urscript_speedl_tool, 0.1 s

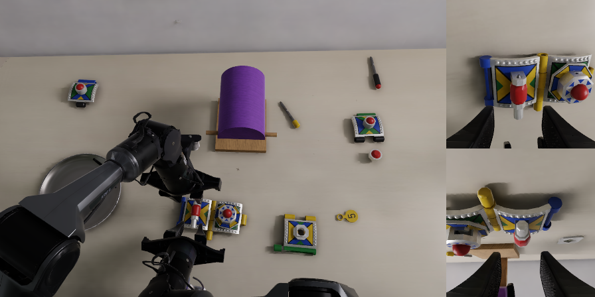R -90 793 182, 11 69 72, -99 0 15, 34. L -94 773 250, 15 98 -15, 98 -17 -14, 41. Camera 872, -2 90 43, 100 3 0

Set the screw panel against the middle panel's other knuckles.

speedl(in_tool([0.000, 0.000, 0.000, 0.00, 0.00, 0.00]), a=5) # right
rq_move(168) # right
speedl(in_tool([-0.008, -0.004, 0.001, 0.00, 0.00, 0.00]), a=5) # left
rq_move(147) # left
